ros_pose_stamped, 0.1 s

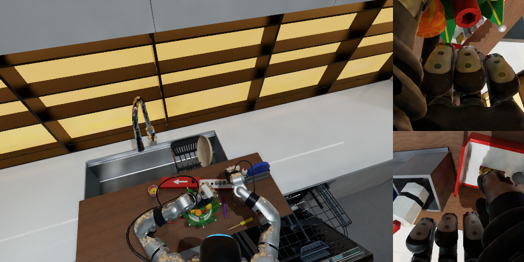R 400 -102 79, -19 0 -98, -98 -10 19, 19, tips 14 -90 143, 11 -120 141, 12 -90 92, 28 -90 92, 44 -95 87. L 271 23 155, 6 4 -100, 55 -83 0, 26, tips -7 94 135, -9 132 135, 0 97 84, 14 99 85, 28 102 82. Camera -56 61 1038, 63 1 -78, 1 -100 -1
right_pose: {position: {x: 0.4004, y: -0.1015, z: 0.0788}, orientation: {x: 0.737, y: -0.669, z: -0.068, w: 0.065}}
right_gripper: {position: 0.0190}
right_thumb: {thumb_x: 0.0136, thumb_y: -0.0902, thumb_z: 0.1427}
right_index: {index_x: 0.0107, index_y: -0.1200, index_z: 0.1407}
right_middle: {middle_x: 0.0117, middle_y: -0.0904, middle_z: 0.0922}
right_ring: {ring_x: 0.0281, ring_y: -0.0902, ring_z: 0.0923}
right_little: {little_x: 0.0438, little_y: -0.0945, little_z: 0.0873}
left_pose: {position: {x: 0.2713, y: 0.0229, z: 0.1549}, orientation: {x: -0.956, y: -0.290, z: -0.036, w: 0.011}}
left_gripper: {position: 0.0259}
left_thumb: {thumb_x: -0.0074, thumb_y: 0.0937, thumb_z: 0.1353}
left_index: {index_x: -0.0087, index_y: 0.1316, index_z: 0.1345}
left_middle: {middle_x: 0.0002, middle_y: 0.0970, middle_z: 0.0841}
left_ring: {ring_x: 0.0136, ring_y: 0.0986, ring_z: 0.0847}
left_little: {little_x: 0.0284, little_y: 0.1017, little_z: 0.0818}

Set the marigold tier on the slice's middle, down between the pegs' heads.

right_pose: {position: {x: 0.4004, y: -0.1014, z: 0.0787}, orientation: {x: 0.738, y: -0.669, z: -0.068, w: 0.064}}
right_gripper: {position: 0.0217}
right_thumb: {thumb_x: 0.0137, thumb_y: -0.0905, thumb_z: 0.1425}
right_index: {index_x: 0.0108, index_y: -0.1197, index_z: 0.1406}
left_pose: {position: {x: 0.2709, y: 0.0228, z: 0.1529}, orientation: {x: -0.957, y: -0.287, z: -0.038, w: 0.014}}
left_gripper: {position: 0.0127}
left_thumb: {thumb_x: -0.0076, thumb_y: 0.0933, thumb_z: 0.1355}
left_index: {index_x: -0.0088, index_y: 0.1317, index_z: 0.1345}
